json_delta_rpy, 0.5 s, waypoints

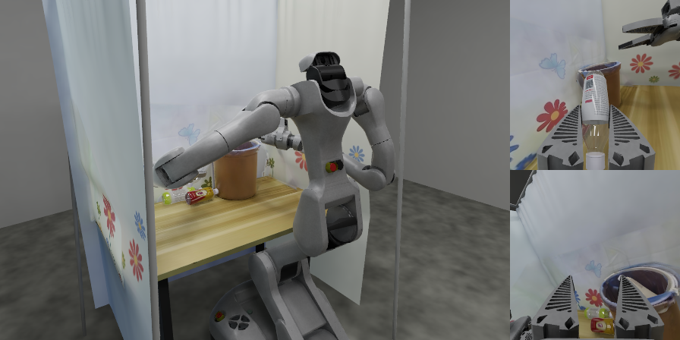R 401 -57 373, 91 42 2, 40 -83 -38, 109. L 400 197 230, 59 -75 -31, -81 -55 -20, 64. Base. Camera -1075 866 820, 78 -52 -34, -55 -83 0

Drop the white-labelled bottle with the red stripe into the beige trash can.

{"right": {"position": {"x": -58.1, "y": 83.3, "z": -9.8}, "rotation": {"roll": 15.4, "pitch": 0.7, "yaw": 6.9}}, "left": {"position": {"x": -7.9, "y": -68.6, "z": 69.4}, "rotation": {"roll": -14.0, "pitch": -8.7, "yaw": 7.8}, "grip": 0.34}, "base": {"forward": -0.2, "left": 0.0, "turn_left": 0.0}}
